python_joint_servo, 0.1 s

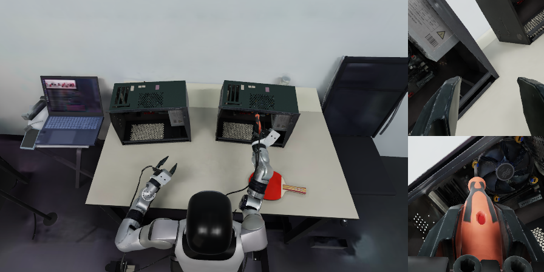R joints -52 -7 -30 2 39 44 -16, 468 -193 230, 100 -1 -3, -3 -81 -59, 22. L joints -1 52 -10 -3 -14 -21 -6, 327 176 124, 88 -47 0, -39 -73 -57, 45. Camera -165 13 1047, 57 2 -82, 6 -100 1
right.servo_j([-0.911, -0.128, -0.516, 0.041, 0.682, 0.770, -0.276])
right.gripper.move(0.022)
left.servo_j([-0.017, 0.916, -0.171, -0.058, -0.250, -0.372, -0.113])
left.gripper.move(0.045)

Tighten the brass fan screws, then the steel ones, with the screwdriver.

right.servo_j([-0.962, -0.009, -0.694, 0.037, 0.835, 0.769, -0.367])
right.gripper.move(0.000)
